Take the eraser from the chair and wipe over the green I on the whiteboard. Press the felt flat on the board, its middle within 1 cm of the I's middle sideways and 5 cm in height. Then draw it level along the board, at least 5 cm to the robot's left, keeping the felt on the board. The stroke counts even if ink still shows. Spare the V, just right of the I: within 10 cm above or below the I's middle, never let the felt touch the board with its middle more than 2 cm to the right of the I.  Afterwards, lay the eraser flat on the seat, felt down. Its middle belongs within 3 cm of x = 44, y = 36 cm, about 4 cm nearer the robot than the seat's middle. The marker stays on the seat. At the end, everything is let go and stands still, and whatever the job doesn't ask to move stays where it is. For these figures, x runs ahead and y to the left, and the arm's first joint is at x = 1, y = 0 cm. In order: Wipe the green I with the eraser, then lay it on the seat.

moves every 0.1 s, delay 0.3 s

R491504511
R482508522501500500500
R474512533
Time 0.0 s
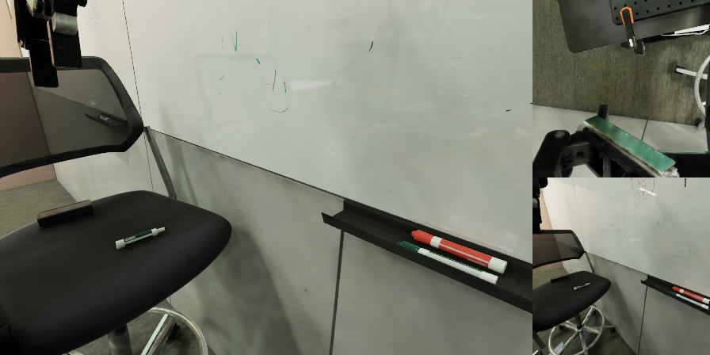C522 R449508327507596472430524567089e381414248

R470514539502501500500
R470514541502502501500
R471514542503502501500
R472514542503503501500
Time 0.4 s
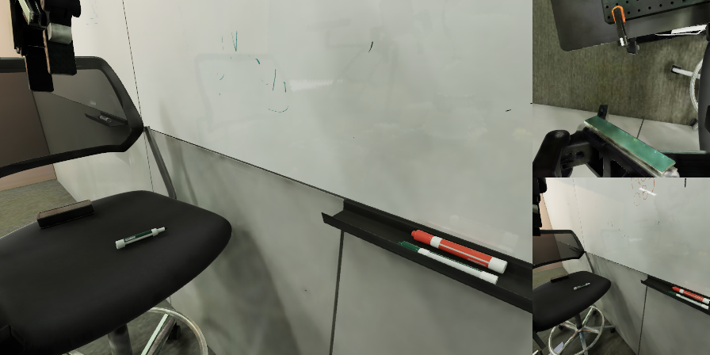C522 R443511333508596473428524565089e382413250

R471514543502503501500
R471514542502503501500
R470514543502503501500
R470515543502502501500
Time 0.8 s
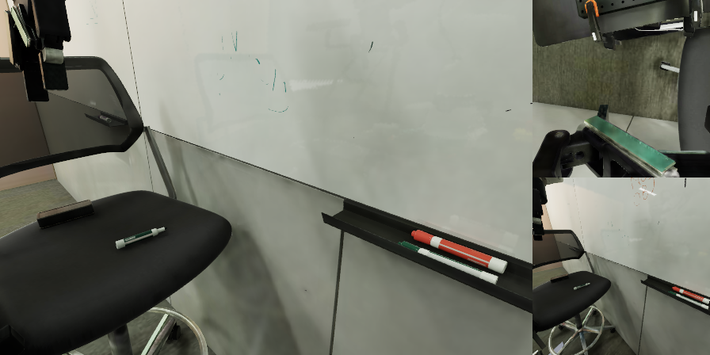C522 R434515344508597475428523566089e385411255

R470515543502502502500
R470515543503503502500
R470515543503503502500
R470516543503503502500
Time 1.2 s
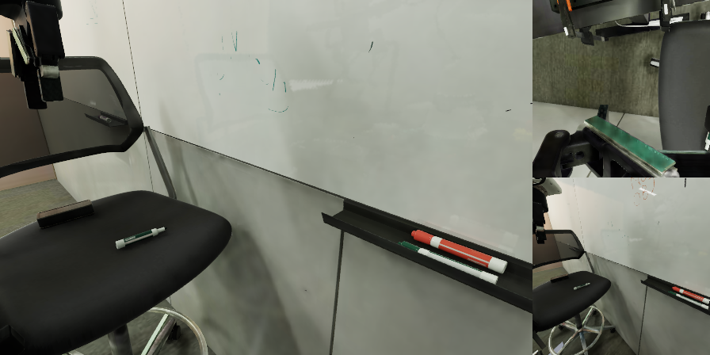C522 R425520354508597477428521566089e389410263

R469516543502503502500
R468517543502503502500
R469517543502503502500
R470518543502502501500
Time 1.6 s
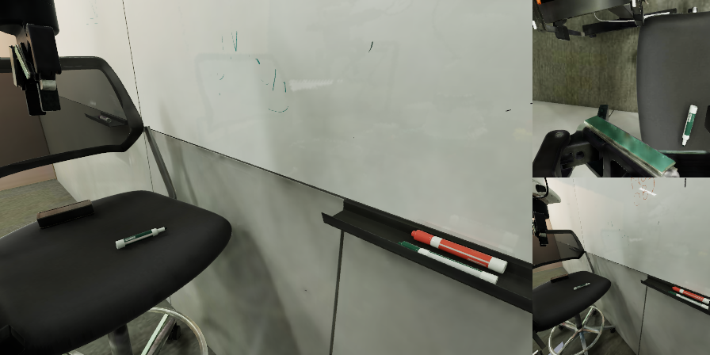C522 R416524365507598479429519567089e393410271

R471518542502502501500
R472518542502502500500
R473519542502502500500
R473519543503502500500
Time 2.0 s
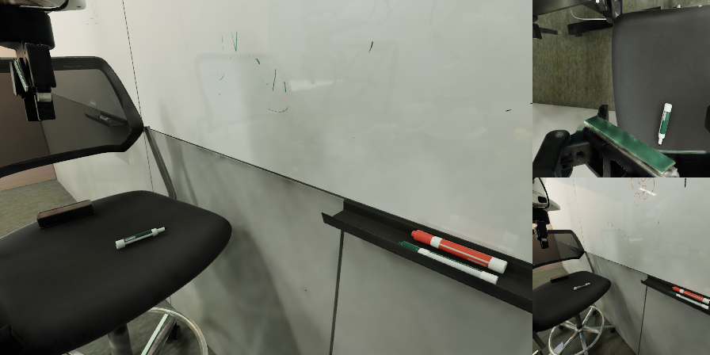C522 R408529375505598481429517568089e396410280

R473520543503502501500
R472521543503502501500
R472521542503502501500
R472522542503502500500
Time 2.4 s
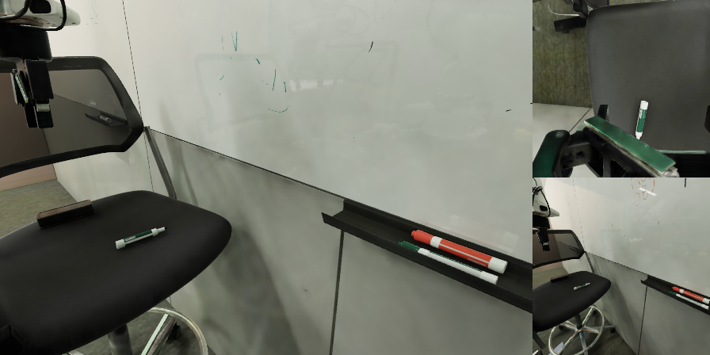C522 R398535387504599484429514569089e401413292

R472522542503502500500
R472523542503502500500
R472524542503502501500
R473525542503502501500
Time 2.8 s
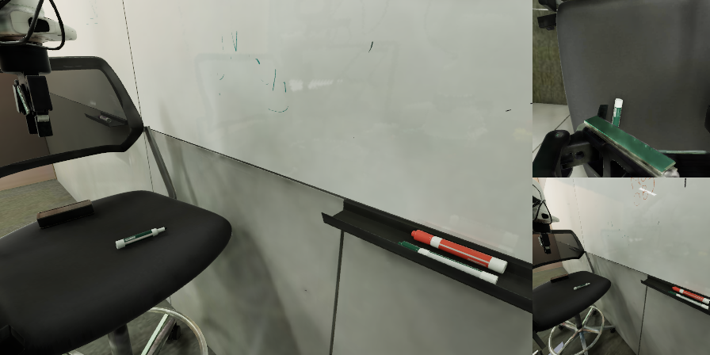C522 R390540396504599487429512569089e404417301

R474526542503502501500
R475527541504502501500
R476529541504502500500
R477531540504503500500
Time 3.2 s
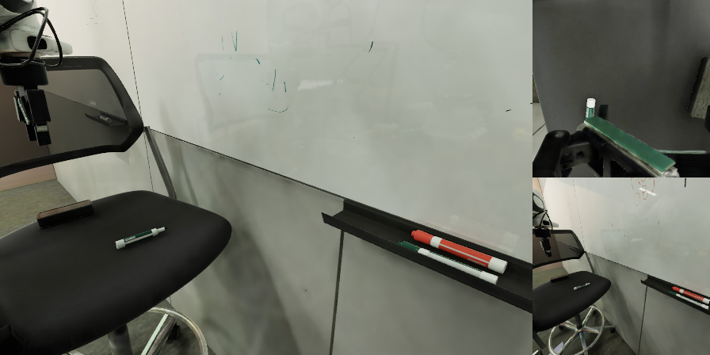C522 R380548407502599490429509570089e405423313

R477531539504503500500
R478534537505503500500
R480536536506502500500
R483536533506502500500
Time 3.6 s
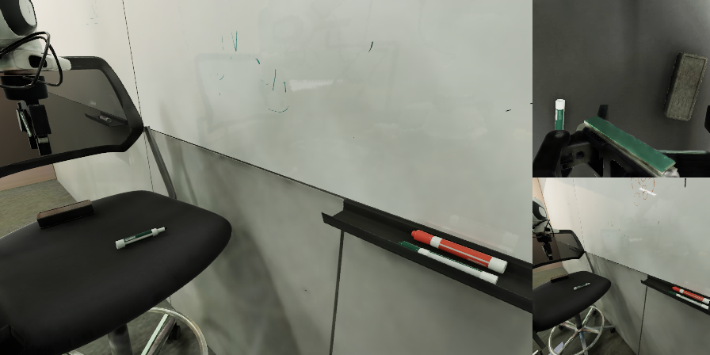C522 R374555416501600493429506570089e405430321

R488528526504502500500
R492525520503502500500
R496521517
R498520514
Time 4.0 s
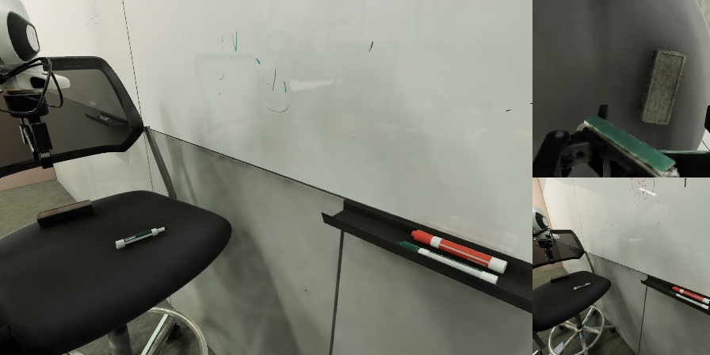C522 R366566424500600498430502571089e403439330

R499518512
R499516510
R499513510
R499511509
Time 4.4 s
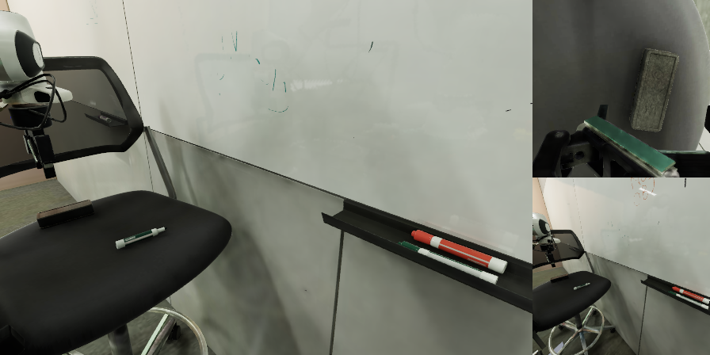C522 R365572427499600498430501571089e402443334

R499510509
R500510508
R500509508
R501507507
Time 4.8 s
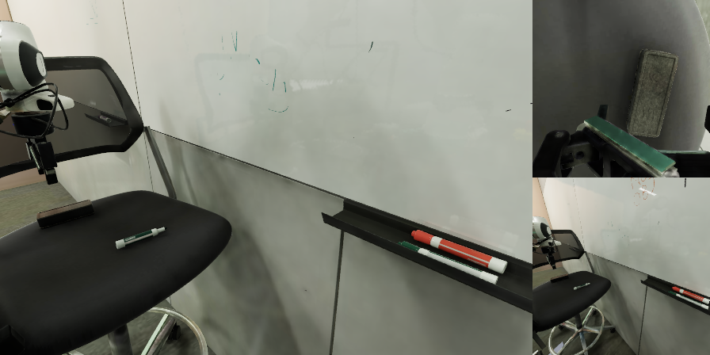C522 R364576428499600498430501571089e402447336

R501504506
R502502506
R502501505
R502500505
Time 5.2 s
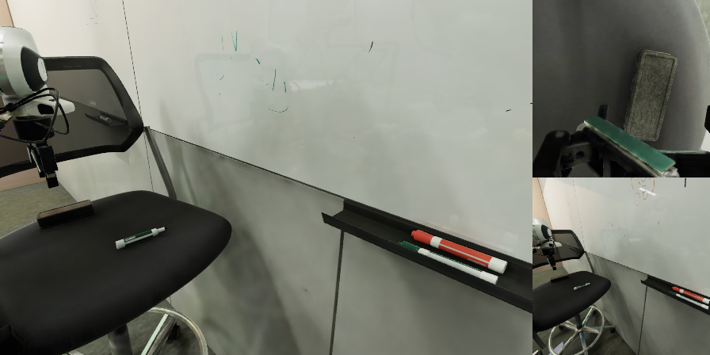C522 R363578429499600498430501571089e401448337

R502501505
R502501504
R501501502
hold
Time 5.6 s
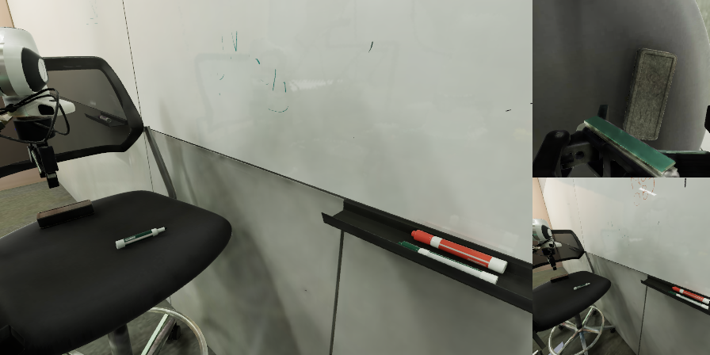C522 R364578429500600499430501572089e401449337

hold
hold
hold
R501514504500506500483
